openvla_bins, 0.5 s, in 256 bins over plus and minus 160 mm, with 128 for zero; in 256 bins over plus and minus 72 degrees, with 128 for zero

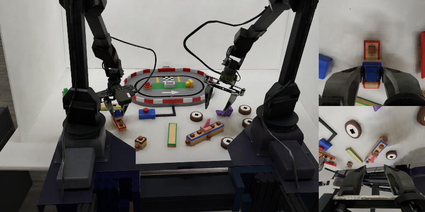R 203 3 1084, -32 93 17, 88 36 -29, 54. L -161 32 1166, 2 85 52, -90 24 -36, 31. Camera 713, 0 -84 -55

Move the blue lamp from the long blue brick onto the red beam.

128 128 128 128 128 128 211 128 130 130 128 128 128 0
